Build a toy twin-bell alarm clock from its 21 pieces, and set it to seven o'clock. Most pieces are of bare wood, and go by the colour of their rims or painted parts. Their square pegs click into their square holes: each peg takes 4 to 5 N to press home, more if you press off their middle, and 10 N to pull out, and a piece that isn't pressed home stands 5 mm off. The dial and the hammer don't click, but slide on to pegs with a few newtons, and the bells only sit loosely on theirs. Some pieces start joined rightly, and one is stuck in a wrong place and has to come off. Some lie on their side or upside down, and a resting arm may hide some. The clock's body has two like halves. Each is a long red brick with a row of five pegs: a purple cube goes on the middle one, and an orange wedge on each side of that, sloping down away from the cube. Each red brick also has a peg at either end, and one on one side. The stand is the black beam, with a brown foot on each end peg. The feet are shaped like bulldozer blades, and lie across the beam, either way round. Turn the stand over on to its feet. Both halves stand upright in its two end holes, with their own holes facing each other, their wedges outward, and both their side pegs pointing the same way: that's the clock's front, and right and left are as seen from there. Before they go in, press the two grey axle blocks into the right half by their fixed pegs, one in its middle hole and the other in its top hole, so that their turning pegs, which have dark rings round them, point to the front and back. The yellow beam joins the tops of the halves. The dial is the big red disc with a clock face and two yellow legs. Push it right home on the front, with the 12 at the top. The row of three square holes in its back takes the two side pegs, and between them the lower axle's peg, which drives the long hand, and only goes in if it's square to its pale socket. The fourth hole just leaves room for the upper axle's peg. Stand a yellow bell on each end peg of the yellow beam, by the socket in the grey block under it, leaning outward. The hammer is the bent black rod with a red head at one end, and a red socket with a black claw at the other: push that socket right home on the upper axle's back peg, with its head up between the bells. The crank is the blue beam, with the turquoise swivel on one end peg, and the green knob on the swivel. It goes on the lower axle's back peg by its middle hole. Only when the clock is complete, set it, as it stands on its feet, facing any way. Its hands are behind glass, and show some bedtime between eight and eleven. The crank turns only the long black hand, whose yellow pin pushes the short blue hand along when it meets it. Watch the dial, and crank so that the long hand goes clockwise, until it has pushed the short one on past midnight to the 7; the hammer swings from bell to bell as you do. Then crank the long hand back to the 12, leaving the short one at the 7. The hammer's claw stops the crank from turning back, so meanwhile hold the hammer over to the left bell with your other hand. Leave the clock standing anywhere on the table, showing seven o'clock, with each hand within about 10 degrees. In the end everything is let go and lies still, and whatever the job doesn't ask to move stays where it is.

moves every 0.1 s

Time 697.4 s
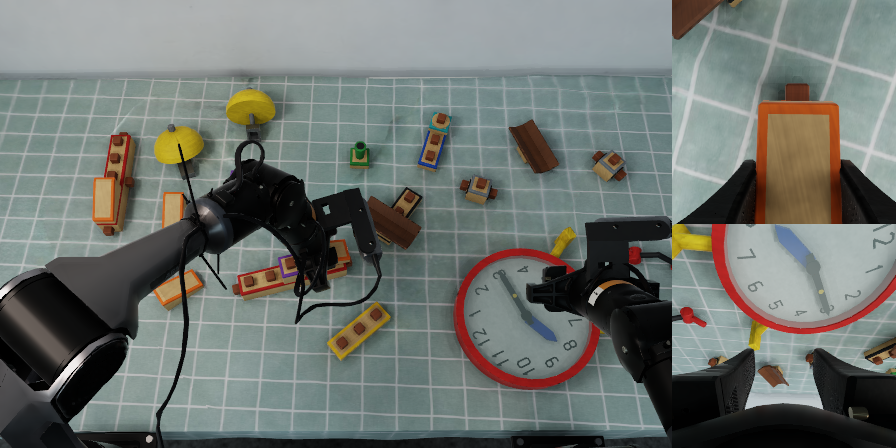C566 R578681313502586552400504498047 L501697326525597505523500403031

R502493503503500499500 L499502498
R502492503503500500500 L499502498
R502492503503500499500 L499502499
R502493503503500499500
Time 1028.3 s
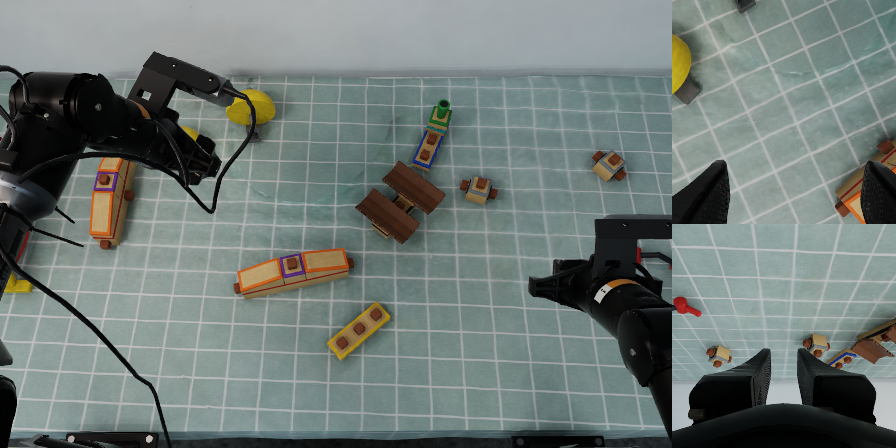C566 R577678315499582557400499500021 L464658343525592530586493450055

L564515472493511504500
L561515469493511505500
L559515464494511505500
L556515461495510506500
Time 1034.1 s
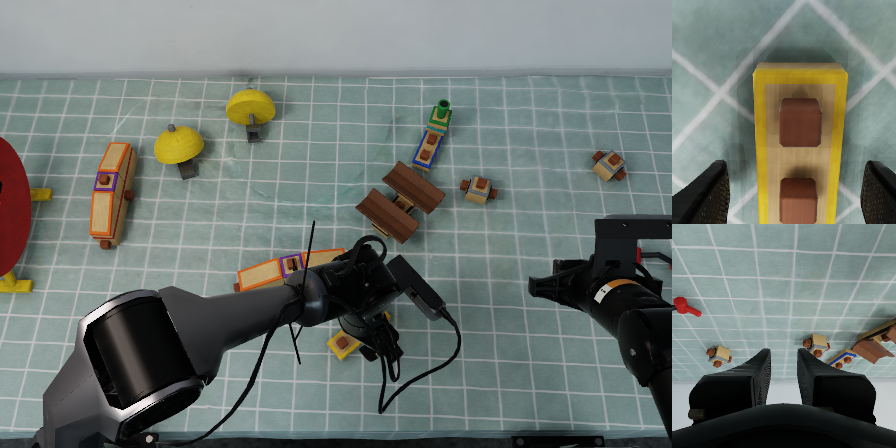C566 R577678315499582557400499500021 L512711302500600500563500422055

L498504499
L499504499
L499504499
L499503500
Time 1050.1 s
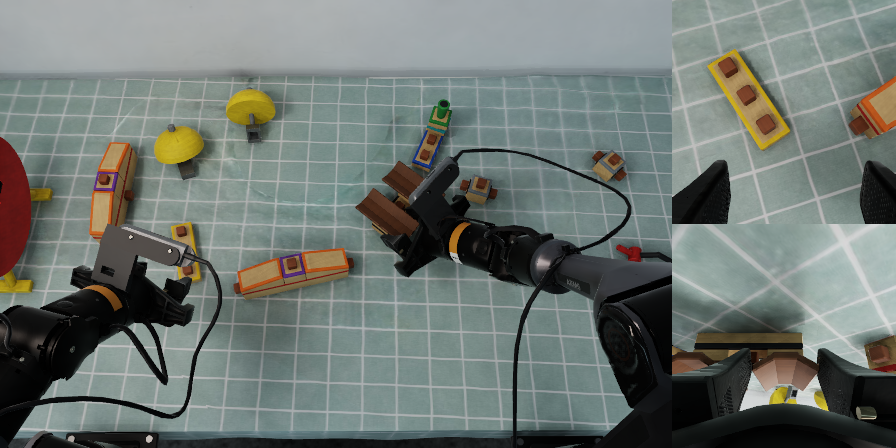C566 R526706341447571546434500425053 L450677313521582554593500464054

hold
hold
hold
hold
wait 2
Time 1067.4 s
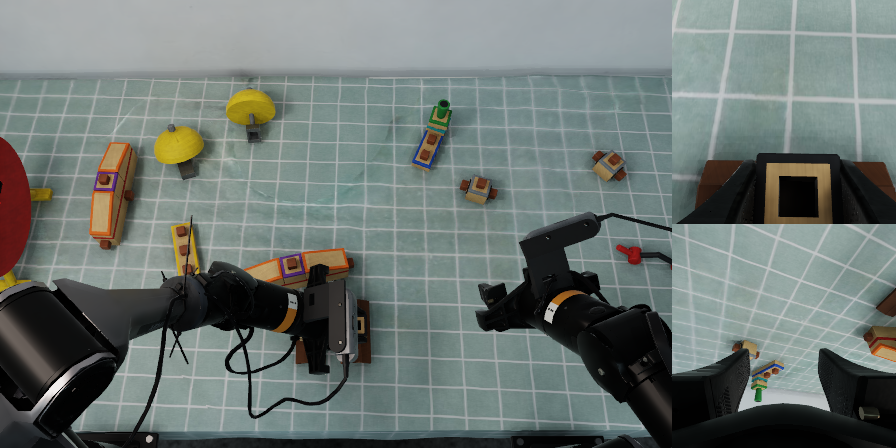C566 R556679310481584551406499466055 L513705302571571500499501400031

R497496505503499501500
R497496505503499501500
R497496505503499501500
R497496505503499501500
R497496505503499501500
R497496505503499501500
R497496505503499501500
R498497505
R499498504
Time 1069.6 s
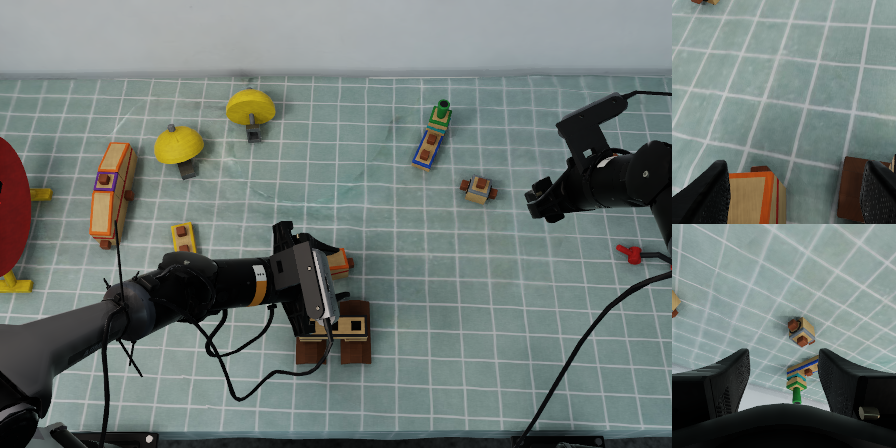C566 R577679344483591538411502454055 L504687319571563532524522405054

R555522543497489502500 L451458556516467501500
R557524539499489503500 L443460551513465502500
R559527533501489504500 L433466539508464503500
R560529529502489505500 L425471530504463503500
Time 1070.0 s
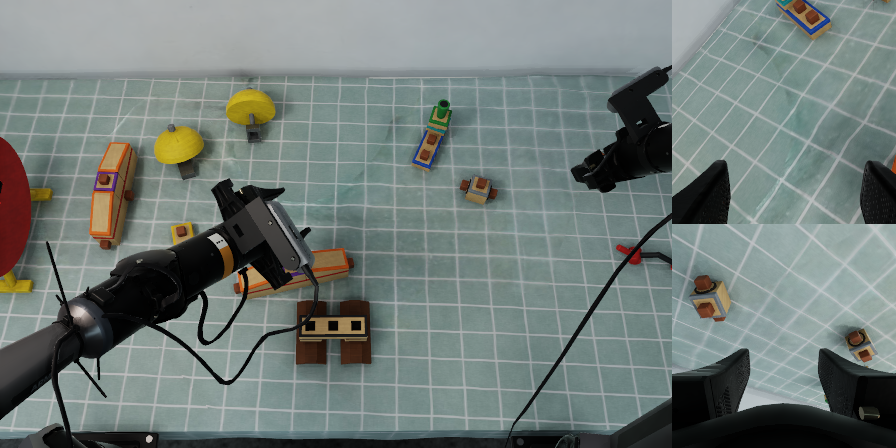C566 R598688358477590536416500445055 L487673335552556564556535424055

R553529522503490505500 L419482513497463502500
R546528517504491504500 L416490499491462501500
R534525511504493504500 L421503478483466499500
R525522509503494503500 L429513462477470497500
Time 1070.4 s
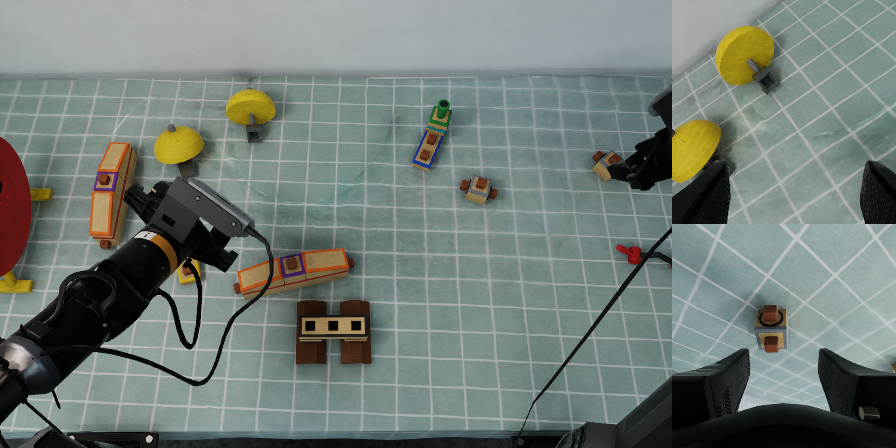C566 R615698364471588538420500440055 L461669334524562575582529450055

R513517506502496503500 L450521451475477493500
R503513504501497502500 L467522449475483491500
R498507502500498502500 L483519454479490490500
R498503502 L492515460483494491500
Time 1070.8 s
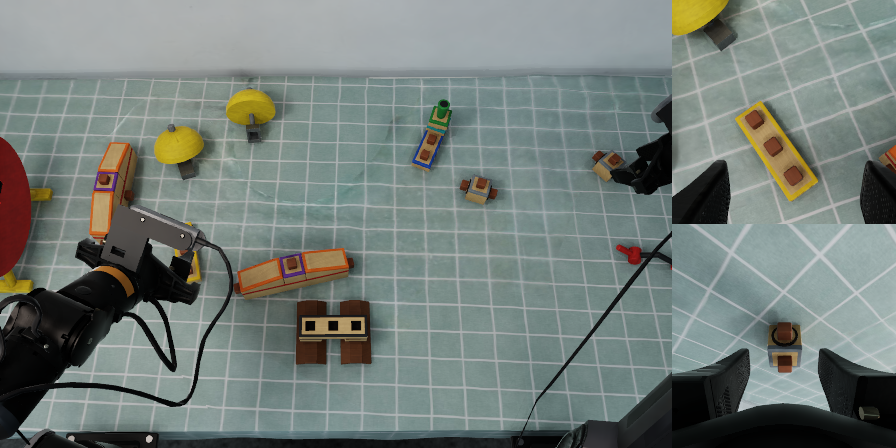C566 R617702365469587538422500438055 L450675319517577561592510462055

R498500501 L498510471488497493500
R498499501 L500507479491498494500
R498499501 L500504488495499497500
R498500501 L499502493497500499500
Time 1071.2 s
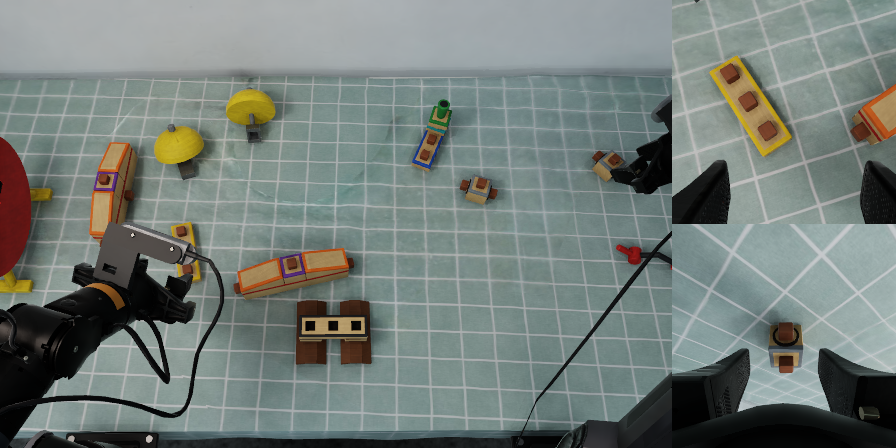C566 R617702365469587538422500438055 L450677314520581555593501464055

R498500501 L499501496
R498500500 L499501497
R498500500 L499500497
R498500500 L499500497
R498500500 L499500497
R498500500 L499500498
R498500500 L499501498
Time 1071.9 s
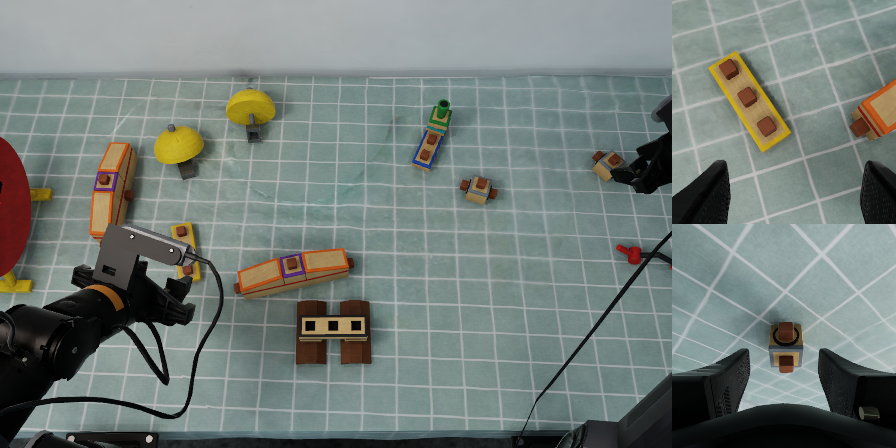C566 R617702365469587538422500438055 L450677313520582554593501464055

hold
hold
hold
hold
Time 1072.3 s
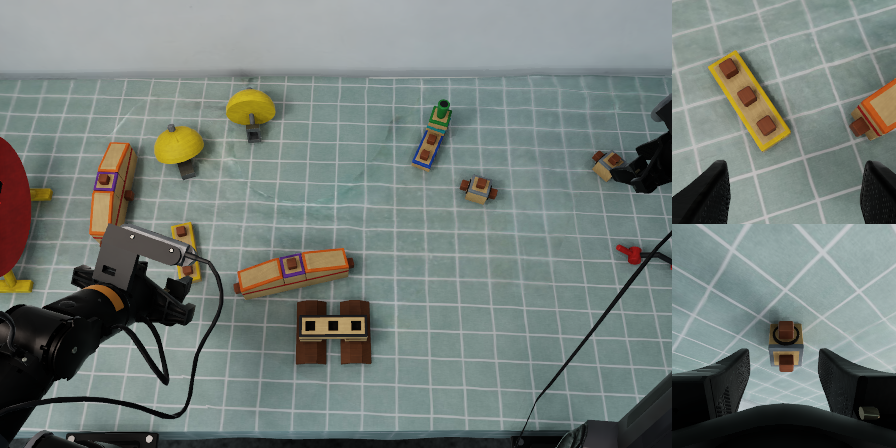C566 R617702365468587538422499437055 L450677313520582554593501464055

hold
hold
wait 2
R499502501
R498505503
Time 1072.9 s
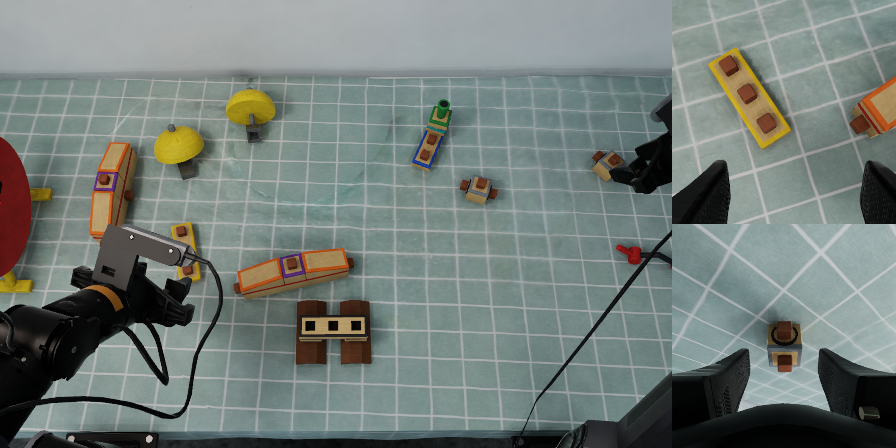C566 R617702365468587538422499437055 L450678313520582553593500464055

R497507504
R496508505
R496507506
R497505505
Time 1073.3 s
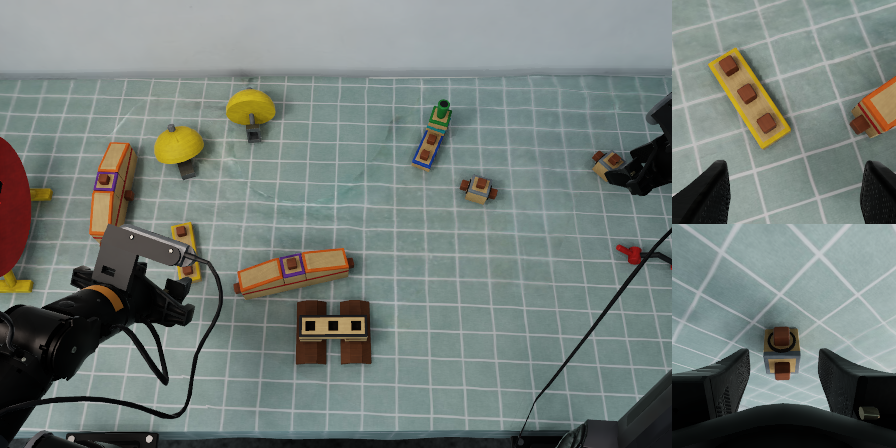C566 R616705365467587537422497437055 L450678313520582553593500464055

R497506505
R498507506
R497509506
R497509506
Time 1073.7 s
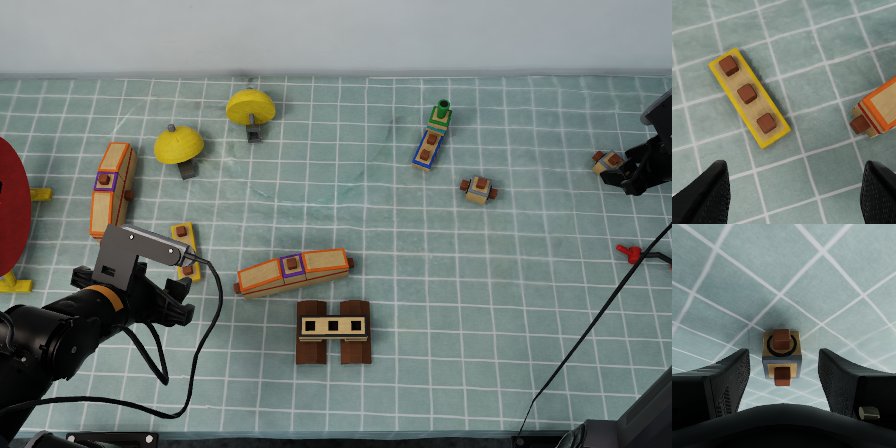C566 R615707367467587537422497437055 L450678313520582553593500464055

R498507505
R498507505
R498507505
R497508506
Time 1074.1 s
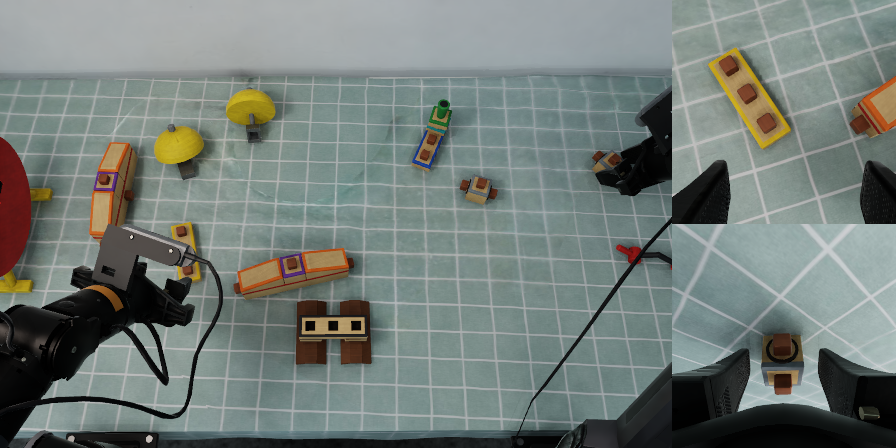C566 R614709367467587537422497437055 L450678313520582553593500464055

R497507505
R498506505
R499504504
R499502503
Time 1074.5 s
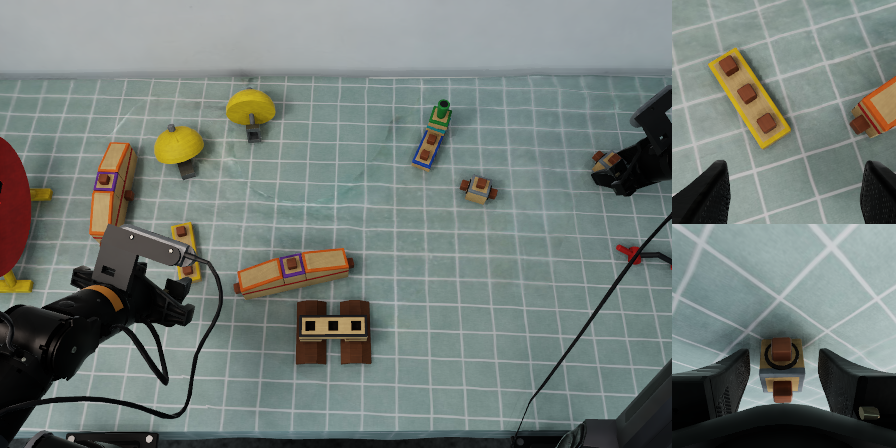C566 R613710368467587537422497437055 L450678313520582553593500464055

R500501503
R500500503
R500500502
R500500502
R500500502
R500500502
R500501502
R500501502
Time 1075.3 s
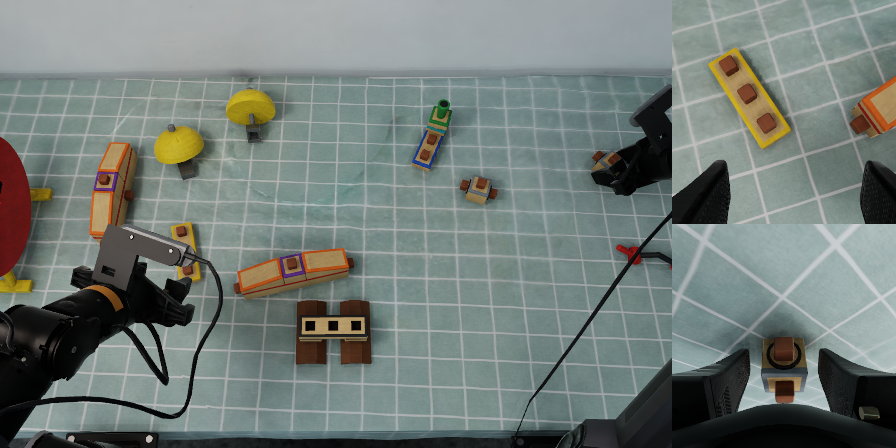C566 R614711369467587538422498437055 L450678313520582553593500464055

hold
hold
hold
R499500500500500500460
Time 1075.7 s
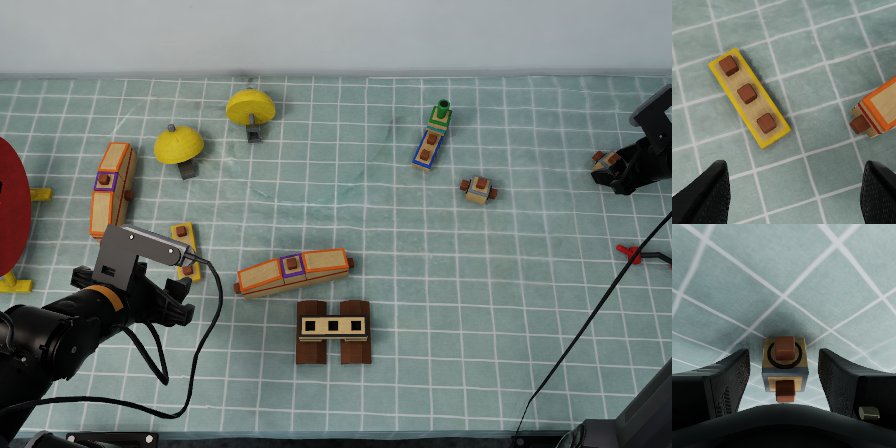C566 R614711369468587538422498437048 L450678313520582553593500464055

R499500500500500500460
R499500500500500500460
R499500500500500500470
R500500500500500500470
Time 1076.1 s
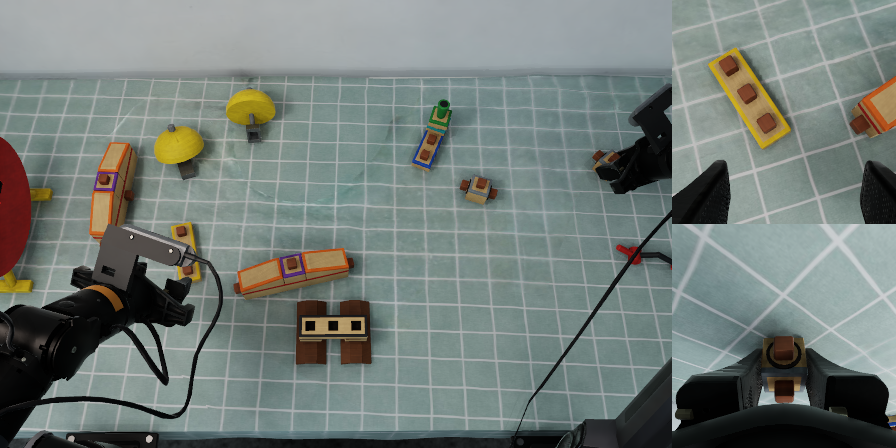C566 R613711369468587538422498437031 L450678313520582553593500464055

R500501499500500500470
hold
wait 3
R499492500
R499484500
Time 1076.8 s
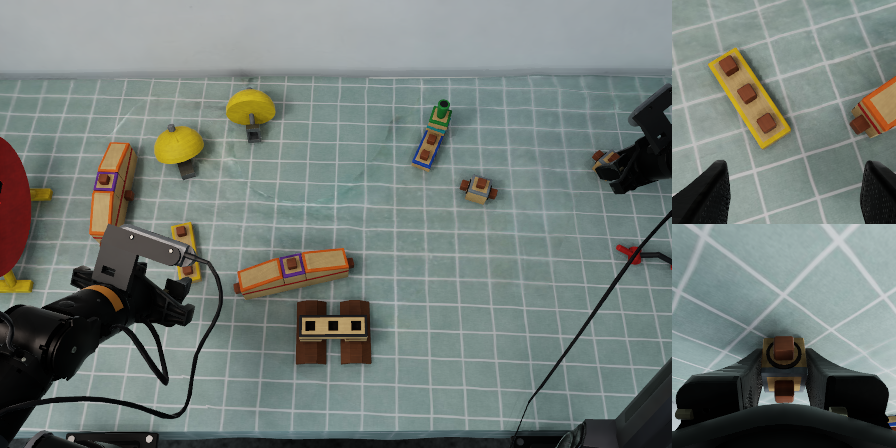C566 R613710369468587538422499437031 L450678313520582553593500464055

R488473504499499500490
R479463508498499499490
R458461513497498499490
R442464516495498498490
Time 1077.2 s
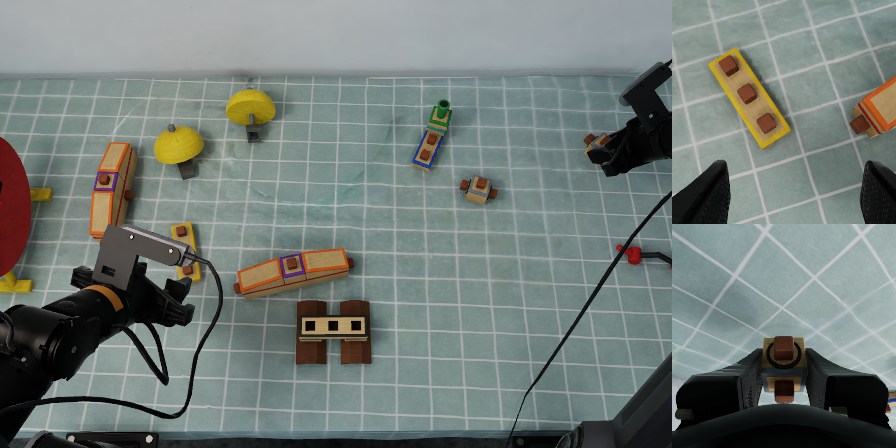C566 R605701373468588536423498436031 L450678313520582553593500464055

R431471515495498497490
R427477513495498497490
R426483510496499497490
R427486508497499497490
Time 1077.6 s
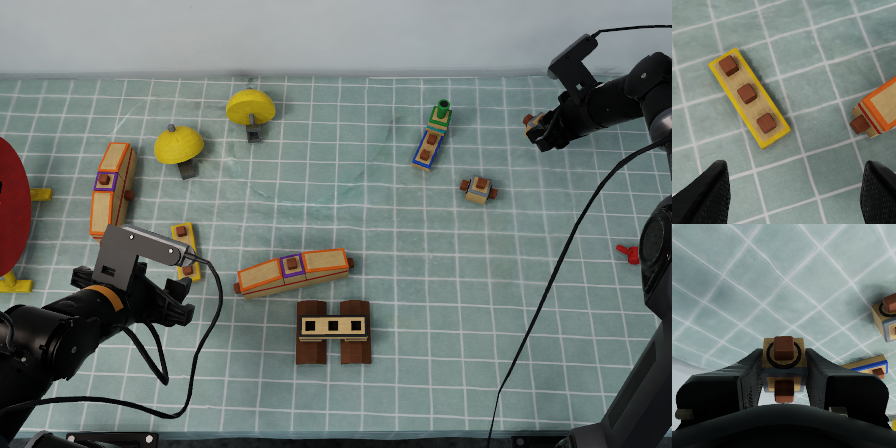C566 R579696377469590529426496433031 L450678313520582553593500464055

R427487504499499497490
R427488502500499497490
R427488499502500497490
R427489498503500497490
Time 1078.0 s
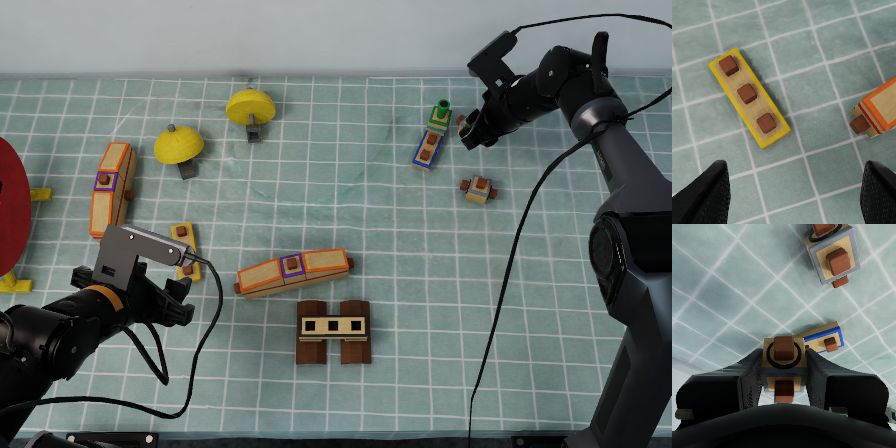C566 R553695376471592526428496431031 L450678313520582553593500464055

R428490495504500498490
R428491491504500499490
R429491488504500500490
R429492485505500501490
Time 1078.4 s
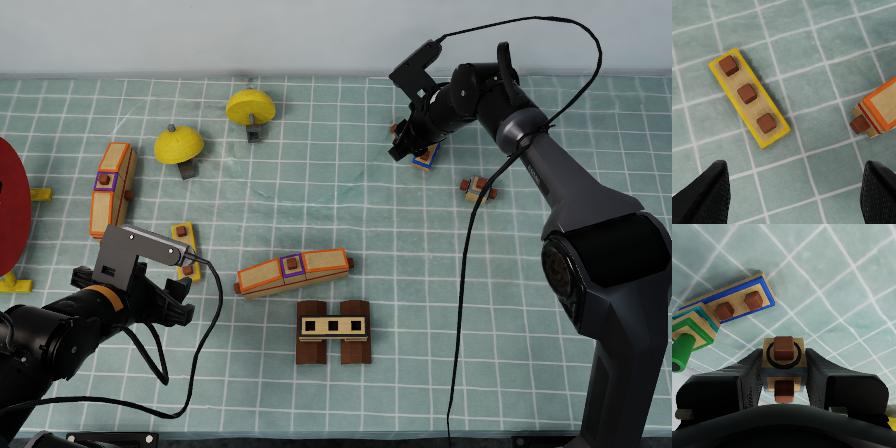C566 R527695372471592526430498429031 L450678313520582553593500464055

R430493481505499501490
R431495478505499502490
R433499473505499503490
R434503470505499503490
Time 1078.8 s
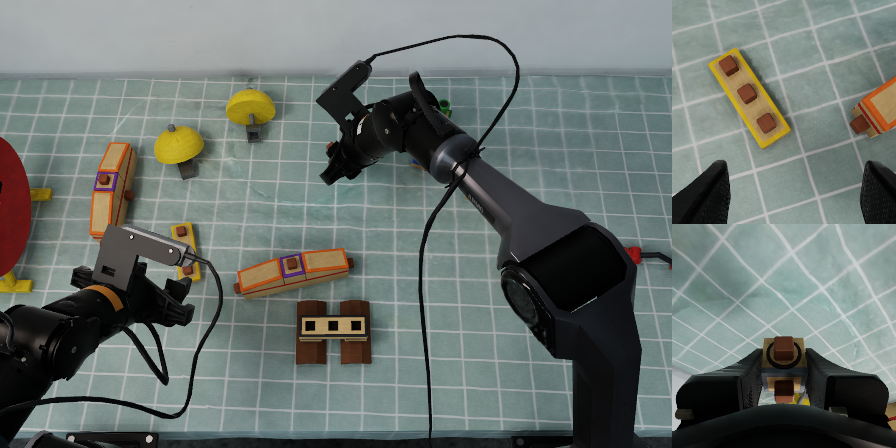C566 R503694363468590529432500426031 L450678313520582553593500464055

R436509466504498504490
R438512464504498505490
R448518466503498504490
R456522470503498504490
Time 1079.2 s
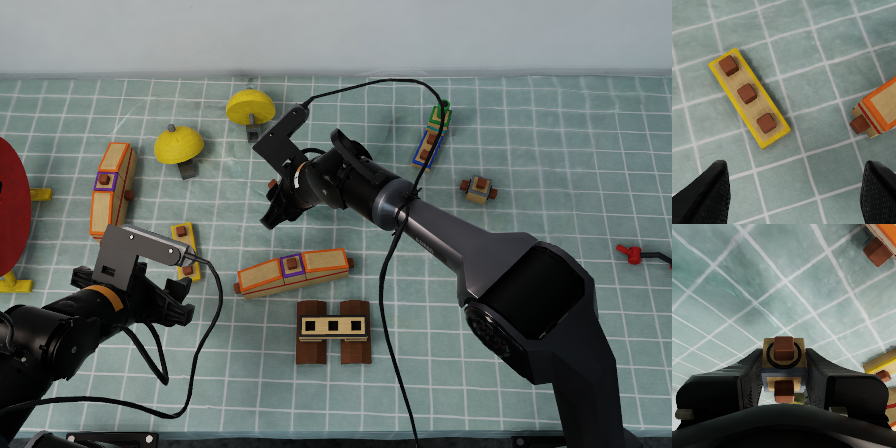C566 R482699349463588530436499423031 L450678313520582553593500464055

R471524481502499503490
R483526490502500502490
R492521498
R497516502
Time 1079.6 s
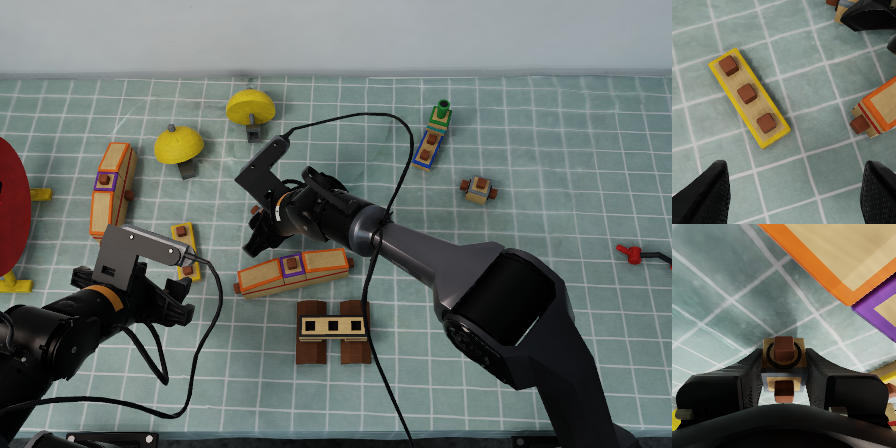C566 R476708344462587530436498423031 L450678313520582553593500464055

R499507504
R499501504
R499499504
R499498504
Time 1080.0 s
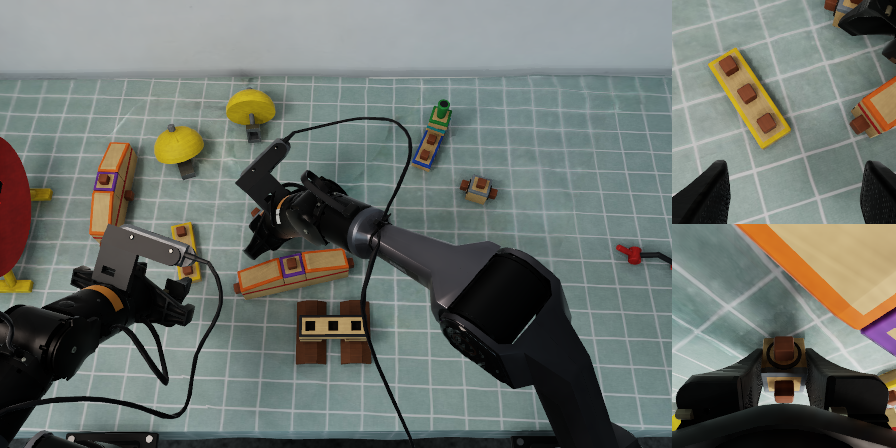C566 R476710344462587530436498423031 L450678313520582553593500464055

R499498504
R499499504
R499499504
R499498504
R499498504
R499498504
R499498504
R499498504
R499498504
R499498503
R499498502
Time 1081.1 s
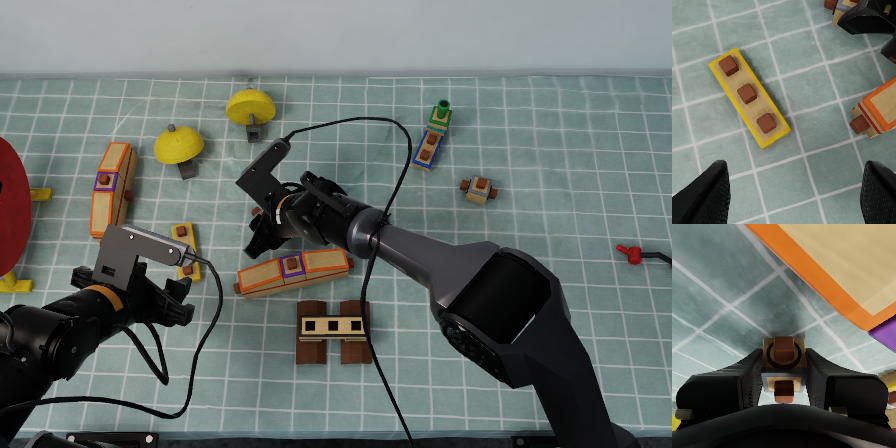C566 R476710345462587531436499423031 L450678313520582553593500464055

R499498502
R499498501
R499498501
R499498501
R499499501
hold
R499498501
R499498501
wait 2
R499499501500500501529
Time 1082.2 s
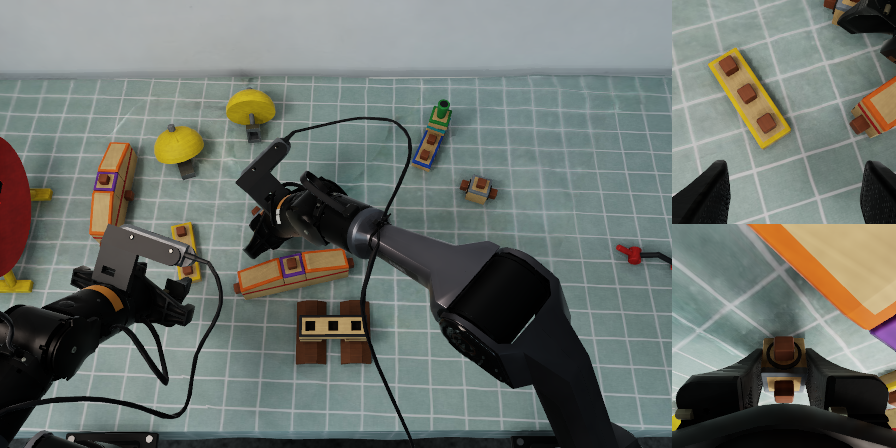C566 R476710345462587531436499423033 L450678313520582553593500464055

R499499501500500501529
R500499501500500501524
R500499501500500500505
hold
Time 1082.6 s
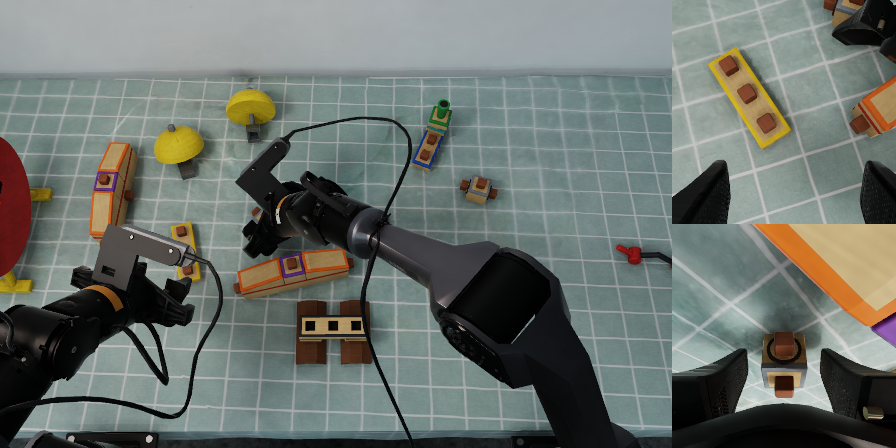C566 R476709345461587531436499423058 L450678313520582553593500464055

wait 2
R504494498
R508488497
R521485501499500498500
R535483506499499496500
R552489514498498493500
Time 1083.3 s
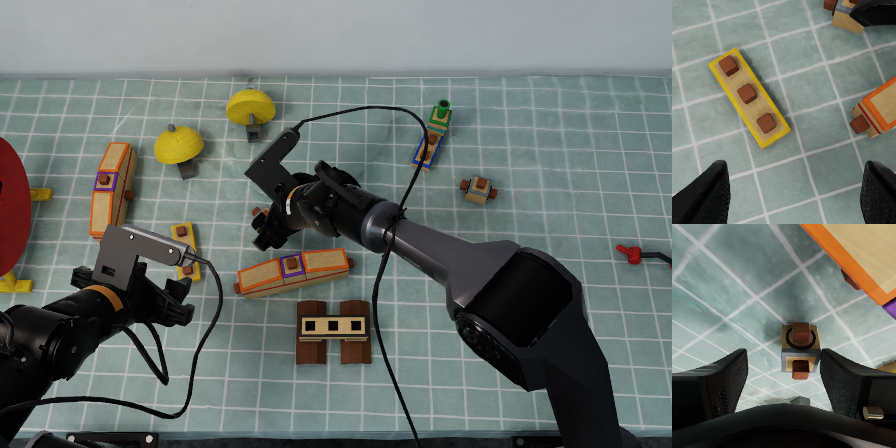C566 R482704347462587532436501423058 L450678313520582553593500464055

R563494520497497491500
R570498521495496491500
R571500519495495492500
R572501514494493493500
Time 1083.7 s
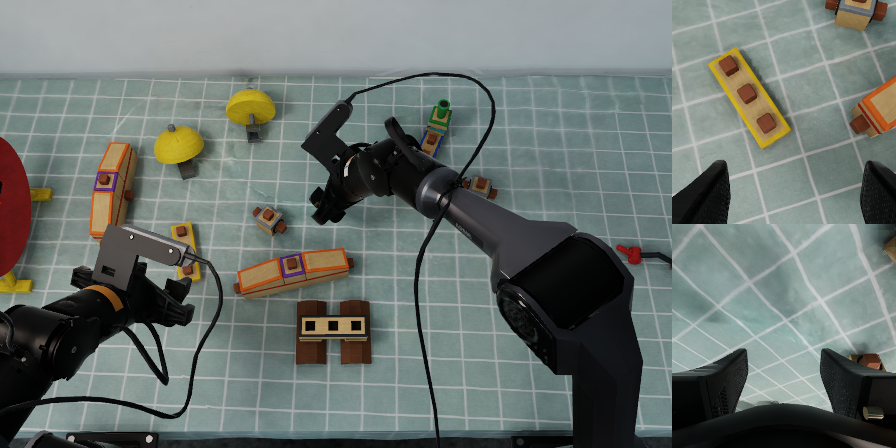C566 R504703355469591528439504421058 L450678313520582553593500464055

R571501510494492494500
R571499506494491497500
R571498503494490498500
R570497499495489501500
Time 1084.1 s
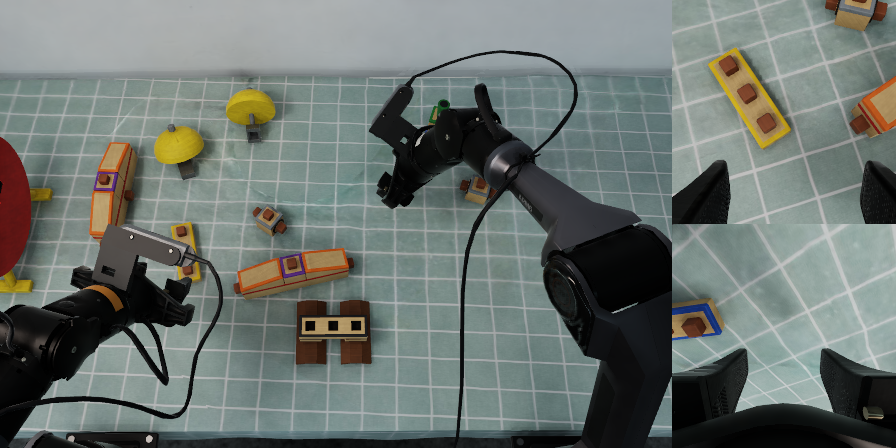C566 R528702359470593520446501416058 L450678313520582553593500464055

R569496496496488503500
R569494492498487505500
R568492490499487507500
R559491488501487509500
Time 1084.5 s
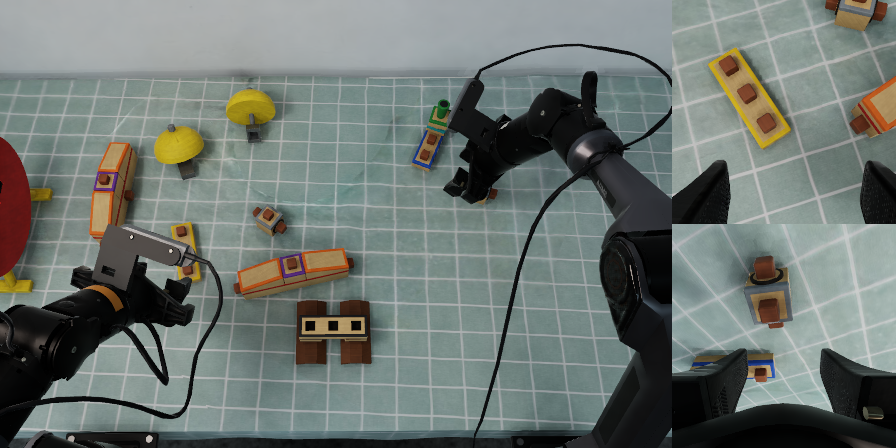C566 R553700360464592516456499410058 L450678313520582553593500464055

R550491486503488510500
R532497487504490509500
R520503490504492507500
R506507493502494505500
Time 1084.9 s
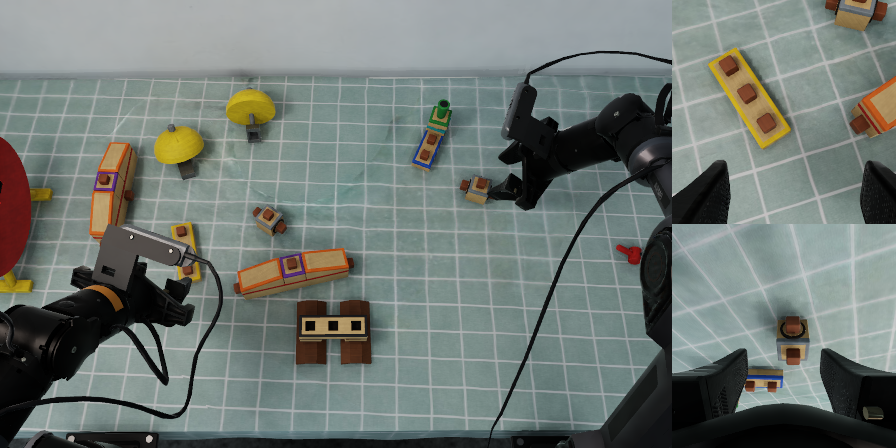C566 R565699358456588518465501406058 L450678313520582553593500464055

R497508494500496504500
R494508494498498503500
R495506494498499502500
R496504495
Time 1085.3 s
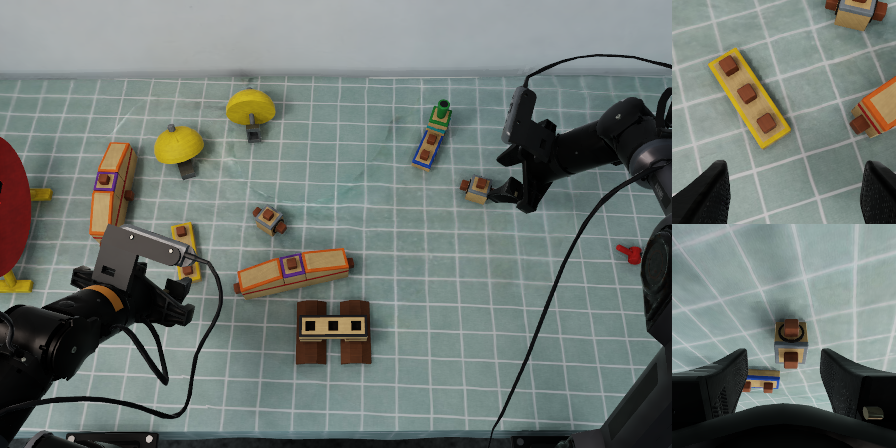C566 R565701358454587517467501406058 L450678313520582553593500464055

R496504495
R496503495
R496503495
R496503495
R496503495
R496503495
R496503495
R496503495
R497502497
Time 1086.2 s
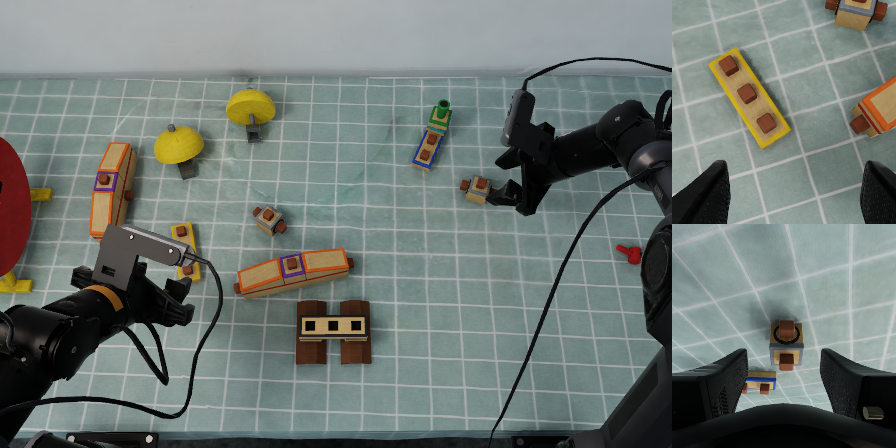C566 R564701357453587516467500406058 L450678313520582553593500464055

R498501498
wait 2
R498503500
R497505500
R496507501
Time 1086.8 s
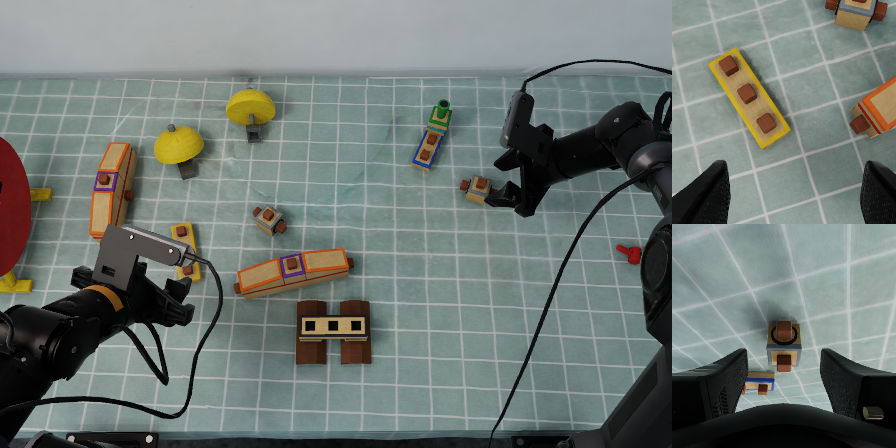C566 R564702356453587516467500406058 L450678313520582553593500464055

R495509501
R495509501
R496507501
R496506501
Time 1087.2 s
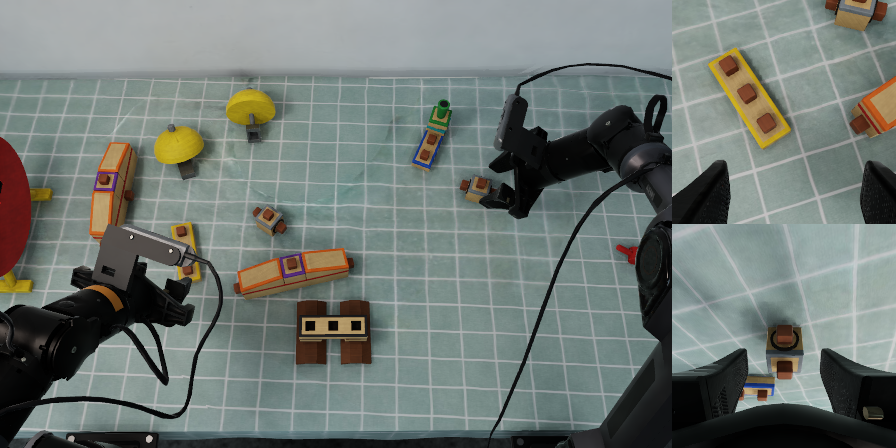C566 R563704357453587516467500406058 L450678313520582553593500464055

R496507502
R495508501
R495509501
R496507501
